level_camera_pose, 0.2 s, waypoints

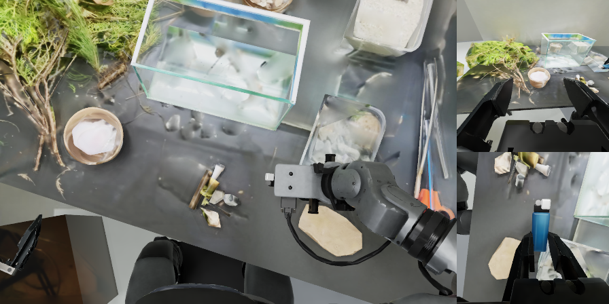R 152 777 65, -36 93 8, 5 -7 100, 22. L -275 672 16, 38 26 89, 92 -6 -38, 80. Camera 850, 5 99 15, 100 -5 0
R538694266464593508505493600022 L431668254538526589592494462080

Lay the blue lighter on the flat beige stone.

R547697261471596501487495599016
